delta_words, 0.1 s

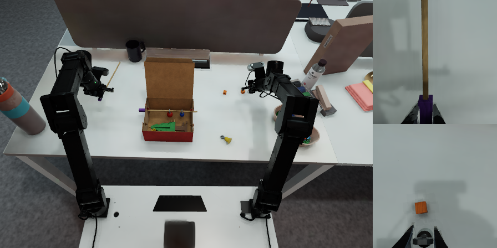R 332 790 728, -18 76 63, 96 1 27, 17. L -368 780 642, 3 98 19, 98 1 -19, 11. Camera 871, 2 84 54, 100 -3 0

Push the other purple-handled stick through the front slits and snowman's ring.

R left 34 up 20 near 7 tipaway 2 ccw 5 tipright 1 close 6 L left 6 up 15 near 11 cw 8 close 11
